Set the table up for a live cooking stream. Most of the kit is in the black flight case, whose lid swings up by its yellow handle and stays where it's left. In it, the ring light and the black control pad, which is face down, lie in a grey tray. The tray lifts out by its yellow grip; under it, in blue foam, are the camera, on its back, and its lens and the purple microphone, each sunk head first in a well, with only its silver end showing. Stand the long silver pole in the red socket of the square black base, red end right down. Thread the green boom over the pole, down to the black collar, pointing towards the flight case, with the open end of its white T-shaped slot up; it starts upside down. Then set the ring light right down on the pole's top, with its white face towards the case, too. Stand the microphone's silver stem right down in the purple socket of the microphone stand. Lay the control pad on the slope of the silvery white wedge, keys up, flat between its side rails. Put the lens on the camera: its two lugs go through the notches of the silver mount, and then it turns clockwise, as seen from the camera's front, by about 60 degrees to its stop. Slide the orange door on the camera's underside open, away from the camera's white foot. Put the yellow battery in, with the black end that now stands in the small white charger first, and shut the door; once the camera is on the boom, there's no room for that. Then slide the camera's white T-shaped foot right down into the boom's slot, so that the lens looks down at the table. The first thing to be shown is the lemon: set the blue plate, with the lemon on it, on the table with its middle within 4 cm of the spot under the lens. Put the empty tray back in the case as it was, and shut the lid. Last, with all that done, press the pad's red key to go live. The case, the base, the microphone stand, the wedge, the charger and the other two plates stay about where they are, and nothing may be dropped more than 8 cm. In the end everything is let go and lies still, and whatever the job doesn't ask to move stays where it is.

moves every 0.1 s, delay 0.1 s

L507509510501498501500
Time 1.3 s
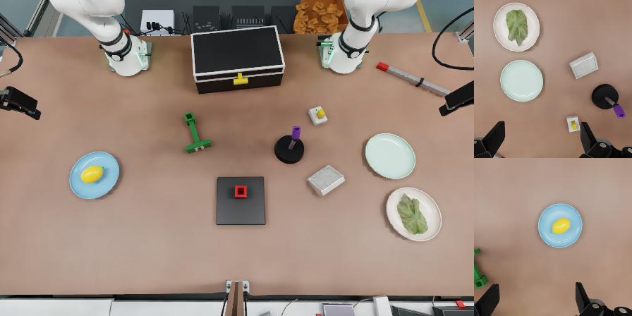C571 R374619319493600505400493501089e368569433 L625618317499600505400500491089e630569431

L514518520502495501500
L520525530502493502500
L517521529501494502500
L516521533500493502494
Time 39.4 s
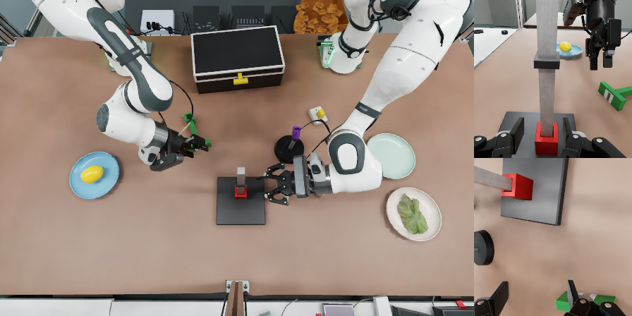C571 R466703329552585504416552487072e385581412 L515694292409542501500498600050e618605386

R489515519495496516495
R489516523495495517494
R487518527495494519494
R490514520495495515494
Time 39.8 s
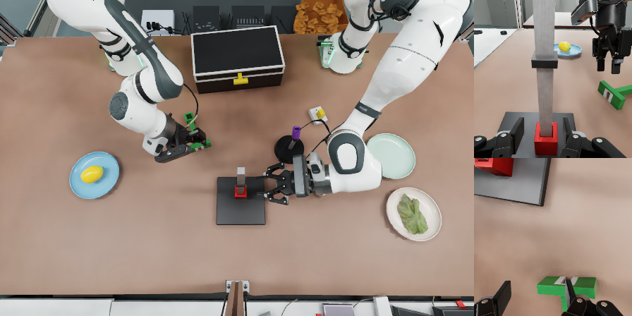C571 R463708336537593504409537481064e387579415 L515694293409542501501499600050e618605386

R492514522495495515494
R492513520495494515494
R492513519495494515495
R496509514496496510500
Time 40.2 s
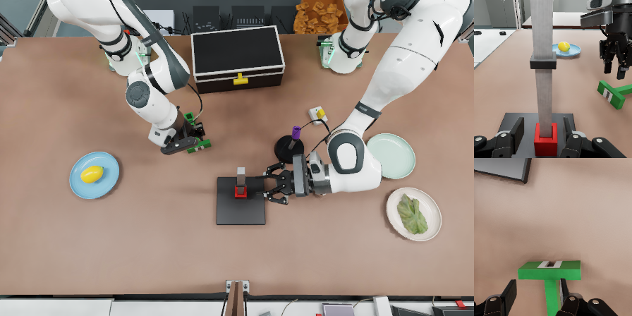C571 R458713344518598503405518474055e390578419 L515694293409542501501500600050e618605386

R497507512497496509495
R496506510497496508494
R496506510498496508495
R498505510498496507500 L499502500
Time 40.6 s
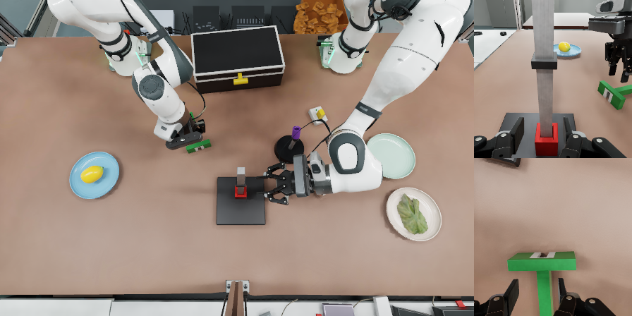C571 R457715348511599502405511472050e392578421 L515694292409542501501500600050e618605386

R499504509498497506500 L499502500
R499504508498497506500
R499504508498497506500
R499504508498497506500
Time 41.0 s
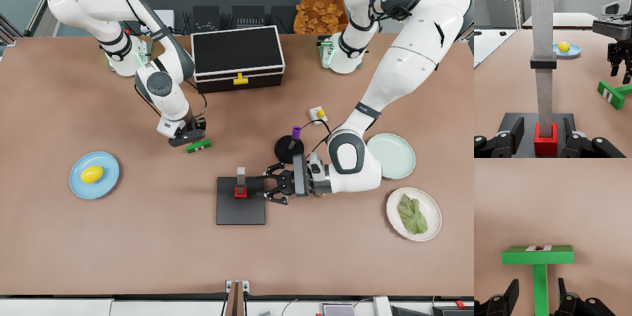C571 R455717351504600501405504470050e393578422 L515694293409542501501500600050e618605385

R500503506499497504500
R502501504499498503500
R502500502
R503500500
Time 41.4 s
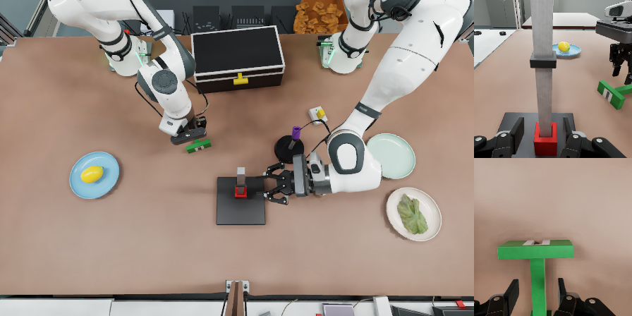C571 R455718352501600501405501469050e394578422 L515694293409542501501500600050e618605385

R503499500
R503499500
R503499500
R503499500
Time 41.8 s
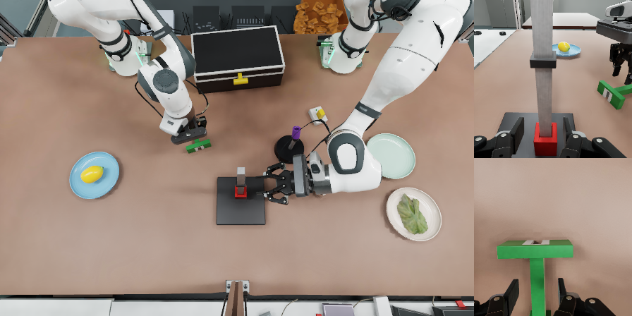C571 R455718352500600501405500468050e394578422 L515694293409542501501500600050e618605385

R502500499
hold
R501500498
hold
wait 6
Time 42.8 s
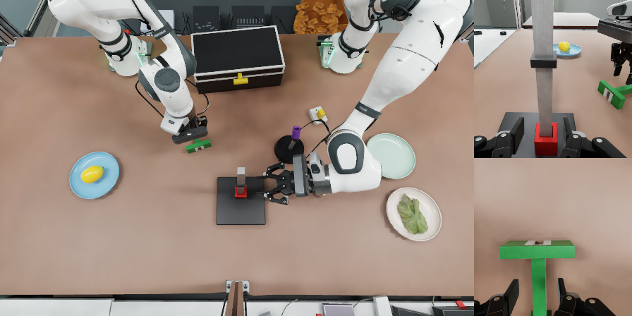C571 R455717352500600500405500468050e394578422 L515694293409542501501500600050e618605385

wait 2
R501514501499500500500
R502524501
R503531502498500500500
R504529501
R503528499
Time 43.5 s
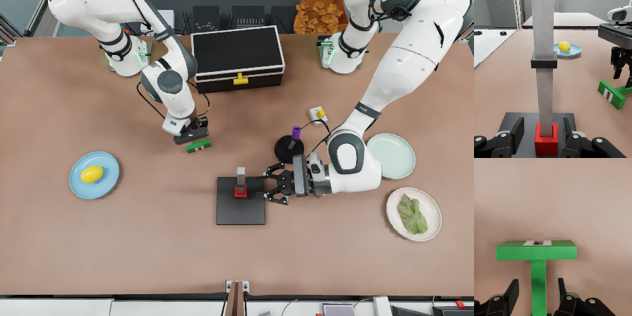C571 R456723353498600500405498467050e396580420 L515694293409542501501500600050e618605385

R502523498
R501520497
R502517496
R502515496
